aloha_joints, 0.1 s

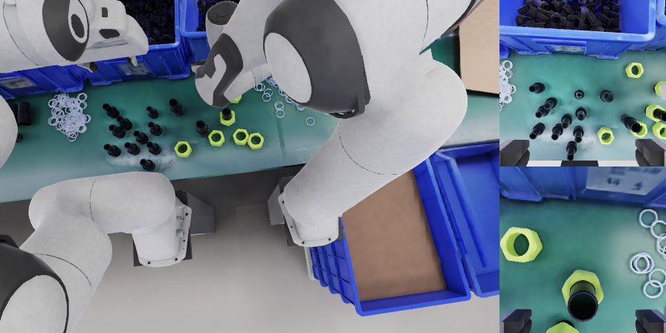R joints 28 6 0 -155 0 161 73, 359 -37 103, 0 0 -100, 0 -100 0, 78. L joints 0 -38 1 -159 -1 120 45, 327 232 303, -1 -2 -100, 2 -100 2, 78. Camera -81 -36 865, 22 -3 -97, -12 -99 0
[0.006, -0.663, 0.015, -2.774, -0.015, 2.097, 0.785, 1.00, 0.486, 0.103, 0.006, -2.700, -0.007, 2.802, 1.280, 1.00]

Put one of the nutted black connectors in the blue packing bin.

[0.006, -0.663, 0.015, -2.774, -0.015, 2.097, 0.785, 1.00, 0.491, 0.111, 0.004, -2.698, -0.007, 2.806, 1.285, 1.00]
